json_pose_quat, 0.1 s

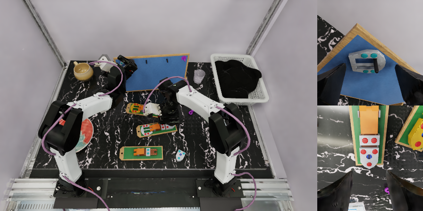R 306 -95 83, -5 25 -97, 98 21 0, 54. L 536 125 219, 99 11 -10, 15 -70 70, 83. Camera -124 -21 889, 54 -2 -84, 0 -100 2
{"right": {"position": [0.306, -0.095, 0.083], "rotation": [0.099, -0.625, -0.770, -0.081], "gripper": 0.054}, "left": {"position": [0.536, 0.125, 0.219], "rotation": [0.219, 0.671, 0.317, 0.633], "gripper": 0.083}}

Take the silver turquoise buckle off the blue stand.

{"left": {"position": [0.538, 0.125, 0.215], "rotation": [0.215, 0.675, 0.317, 0.631], "gripper": 0.084}}
